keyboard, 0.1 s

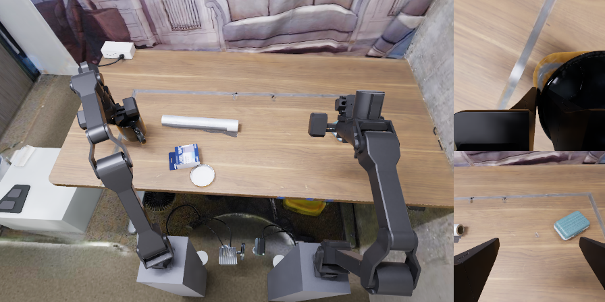R 310 633 475, 4 65 76, 100 0 -6, 86. L -400 768 573, -8 98 19, 93 1 36, 4. Camera 903, -1 86 51, 100 1 0

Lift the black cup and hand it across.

L> d3 r5 s1 x4
